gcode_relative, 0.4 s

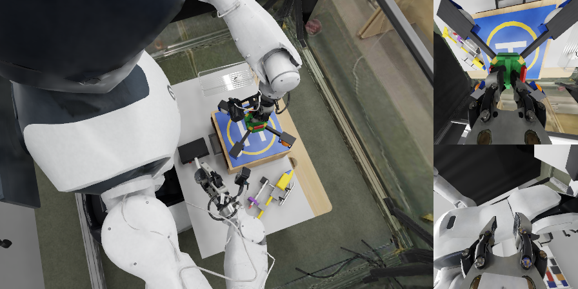R 143 -112 284, -25 96 -11, -37 -20 -91, 36. L 380 -1 272, -17 -10 -98, 12 98 -12, 10. Camera 145 -257 1072, 8 25 -96, 95 -32 0

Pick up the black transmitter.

T1 G91 G1 X-21.6 Y2.7 Z-41.7 A0.1 B-5.9 C-2.3 S36.3
T2 G91 G1 X-1.5 Y-2.5 Z-33.9 A6.7 B3.0 C2.5 S0.0
